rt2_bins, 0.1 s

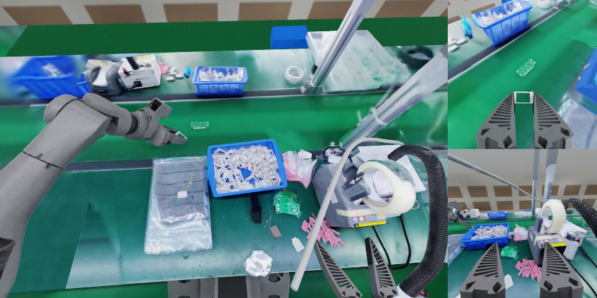R 306 -255 160, 94 1 -34, 0 -100 -2, 119. L 684 202 29, 36 -34 -87, -67 -74 1, 50. Camera 306 36 651, 46 -1 -89, -1 -100 1

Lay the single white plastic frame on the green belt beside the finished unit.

0 128 128 128 128 128 128 3 129 128 126 128 128 128 160
